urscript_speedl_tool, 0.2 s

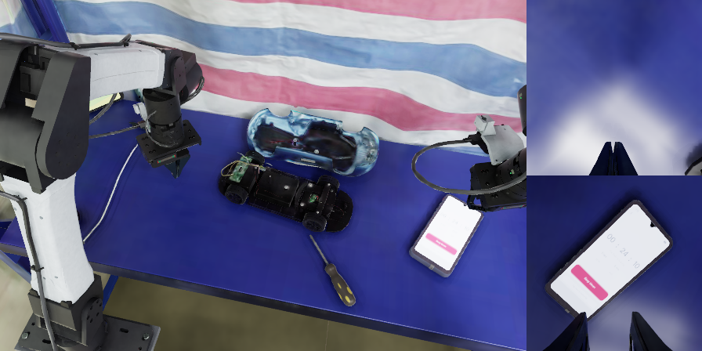R 361 560 362, -3 97 24, 99 0 14, 28. L -165 648 484, -3 99 -10, 86 8 51, 3. Camera 698, 1 81 59, 100 -1 0

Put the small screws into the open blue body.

speedl(in_tool([0.000, 0.000, 0.000, 0.00, 0.00, 0.00]), a=5) # right
rq_move(182) # right
speedl(in_tool([-0.029, 0.112, -0.165, -0.01, 0.03, 0.00]), a=5) # left
rq_move(255) # left
